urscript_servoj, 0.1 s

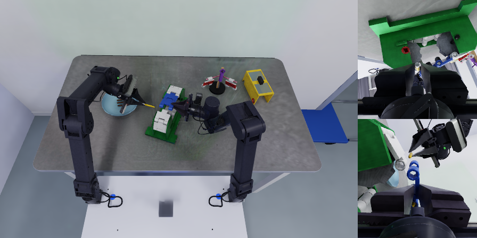R joints 17 117 47 66 -53 97, 387 -31 154, 33 95 0, 21 -8 97, 6. L joints -8 121 103 -71 54 111, 391 112 153, -11 -80 -59, 91 -32 26, 7. Camera -166 -34 928, 52 -2 -85, -1 -100 2
servoj([0.3023, 2.0478, 0.8187, 1.1442, -0.9179, 1.6866]) # right
rq_move(238) # right
servoj([-0.1339, 2.1053, 1.7927, -1.2459, 0.9422, 1.9294]) # left
rq_move(234) # left

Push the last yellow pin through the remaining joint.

servoj([0.3056, 2.0521, 0.8120, 1.1564, -0.9151, 1.6633]) # right
rq_move(255) # right
rq_move(255) # left
